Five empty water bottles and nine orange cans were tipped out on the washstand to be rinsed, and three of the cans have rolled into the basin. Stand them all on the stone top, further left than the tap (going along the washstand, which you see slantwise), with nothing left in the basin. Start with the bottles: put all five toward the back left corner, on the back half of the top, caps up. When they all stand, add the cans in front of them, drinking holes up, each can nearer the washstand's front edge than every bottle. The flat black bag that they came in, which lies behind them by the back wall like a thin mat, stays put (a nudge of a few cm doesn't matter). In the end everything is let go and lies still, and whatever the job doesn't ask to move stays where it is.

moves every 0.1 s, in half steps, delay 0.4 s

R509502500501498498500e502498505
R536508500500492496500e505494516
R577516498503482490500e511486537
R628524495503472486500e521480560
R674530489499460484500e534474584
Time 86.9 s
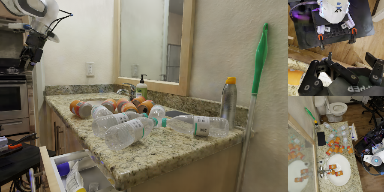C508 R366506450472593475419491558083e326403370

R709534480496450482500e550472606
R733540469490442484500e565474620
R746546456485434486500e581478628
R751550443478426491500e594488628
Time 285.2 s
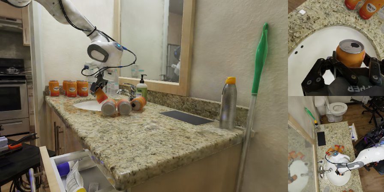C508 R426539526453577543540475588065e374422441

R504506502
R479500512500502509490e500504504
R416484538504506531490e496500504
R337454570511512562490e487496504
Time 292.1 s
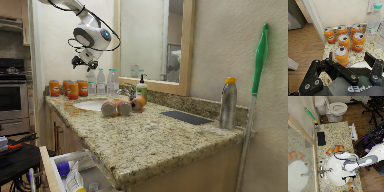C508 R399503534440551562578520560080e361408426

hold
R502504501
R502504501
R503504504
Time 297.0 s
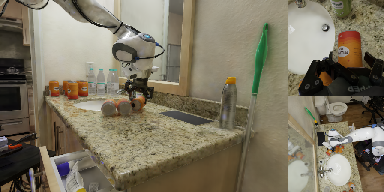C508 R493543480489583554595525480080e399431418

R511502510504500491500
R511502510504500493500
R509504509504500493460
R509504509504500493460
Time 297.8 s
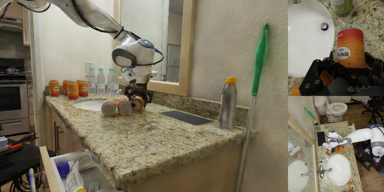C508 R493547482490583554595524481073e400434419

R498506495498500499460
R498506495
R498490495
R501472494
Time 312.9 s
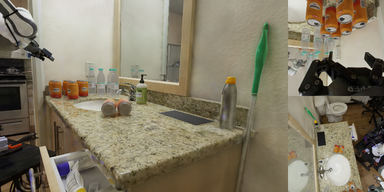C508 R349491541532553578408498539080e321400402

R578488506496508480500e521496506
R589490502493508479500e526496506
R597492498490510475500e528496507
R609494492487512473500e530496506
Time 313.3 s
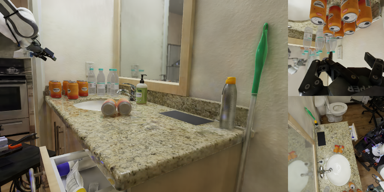C508 R353490541535553577409502540080e322399402

R617498485483512471500e532496507
R622502476479512471500e533496505
R626508467475514470500e533498505
R632512457471516470500e533498505
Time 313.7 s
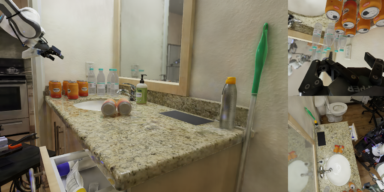C508 R367488541544552573411513544080e325399403

R634520447465516471500e533498505
R634526433462516474500e533498505
R635532423456516476500e534500504
R632536412453516478500e532500503
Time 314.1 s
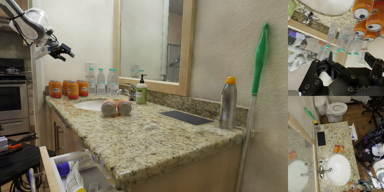C508 R384487538554552566416527548080e329399404

R627540403449514481500e532500503
R621544393445514484500e530500502
R614548385443514489500e530500502
R604552378441512493500e530502504
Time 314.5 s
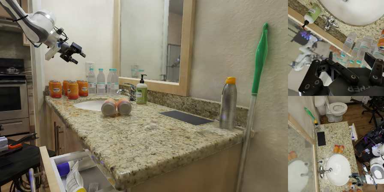C508 R409490527568555549427548548080e334398405

R592554374440510499500e528502503
R584556370441510502500e528502503
R573556369441508506500e526502502
R561556370444508510500e523502503
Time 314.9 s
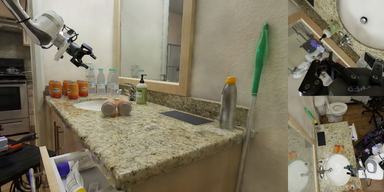C508 R427495513574560530433563540080e338398405

R550554370444506514500e521502502
R539550374447504516500e520502501
R530548378451502518500e518502500
R520544385454502520500e516502499
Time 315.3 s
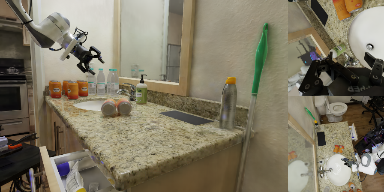C508 R444504491574567505434572522080e343399405

R513540394458502521500e515502501
R506536404462502521500e513502502
R500532415466500519500e511502501
R497528427471500517500e509502500
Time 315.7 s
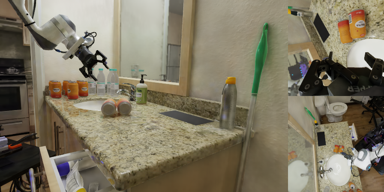C508 R452511472568572486428569506080e346399406

R495522439475500514500e506502501
R492516453480500512500e504500500
R491510469485500508500e502500501
R489506481489500504500e500500500
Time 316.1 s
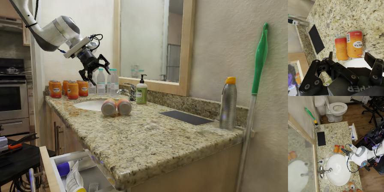C508 R454516458560575473421562496080e349399406

R490502488492500503500
R489502490493502501500
R490500493495502502500
R490500493
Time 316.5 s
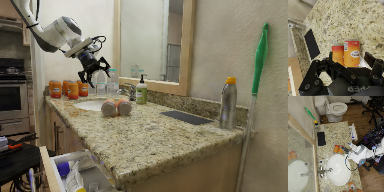C508 R455519452556576468418557491080e350400406

R491500496
R496500496
R497500496
hold
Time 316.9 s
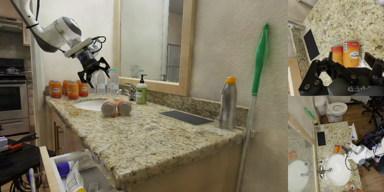C508 R454519451556576467418556491080e350400406

hold
hold
hold
R507528504
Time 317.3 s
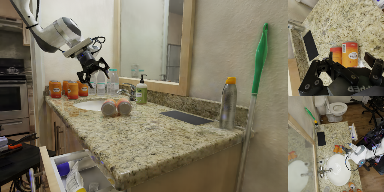C508 R454519451555576465417555490080e350400406

R513556506
R514554507
R522574513
R533582519503498495500
R537576521504498493500
R548584520505498494500
R555590519505498494500
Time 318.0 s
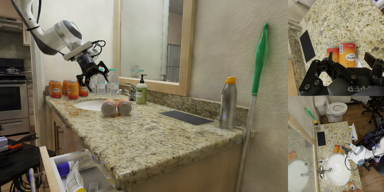C508 R453524450553577464416553490080e352401409

R552574517505498494500
R552566513504500496500
R551558510506500496500
R548546511506500496500
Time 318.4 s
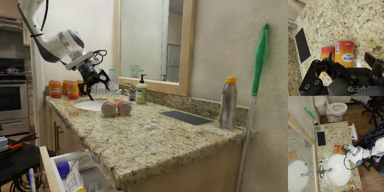C508 R455534450554576464416554489080e358403415

R542540510506498496500
R532528512506498496500
R525520513506498496500
R521514513507498495500
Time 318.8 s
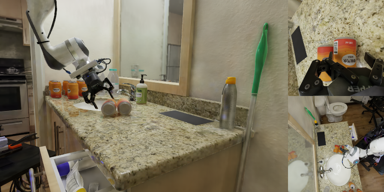C508 R459543450554576464417554489080e365407422

R518512513507498495500
R516512513506498496500
R515512510506500496500
R514512507505500498460
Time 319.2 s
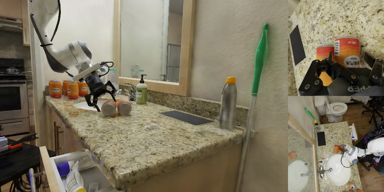C508 R462546450554576464416554488080e368409424

R511510505504500497460
R504508504503500499460
R500504504500500500460
R496504503500500500460
